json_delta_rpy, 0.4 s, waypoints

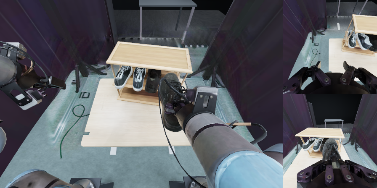R 300 -133 414, 80 -6 -60, -7 -100 0, 16. L 376 361 409, 47 1 -88, -1 -100 -1, 85. Camera 81 10 746, 61 -1 -79, -1 -100 1

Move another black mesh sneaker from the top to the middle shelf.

{"right": {"position": {"x": 4.1, "y": -26.1, "z": -112.9}, "rotation": {"roll": 0.5, "pitch": 3.5, "yaw": -5.8}, "grip": 0.64}, "left": {"position": {"x": 0.1, "y": -0.1, "z": -0.2}}}
